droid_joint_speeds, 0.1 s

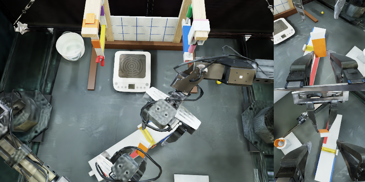R joints -8 1 7 45 64 -71, -85 -20 253, -58 40 -71, 61 79 -6, 60. L joints -40 19 1 60 79 -111, -133 17 189, 66 -55 -52, -62 -78 4, 30. Camera -183 23 836, 36 2 -93, 5 -100 0

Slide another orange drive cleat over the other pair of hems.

[0.06, 0.17, -0.04, 0.07, -0.03, -0.06, 0.00, 0.00, 0.00, 0.00, 0.00, 0.00, 0.00, 0.76]
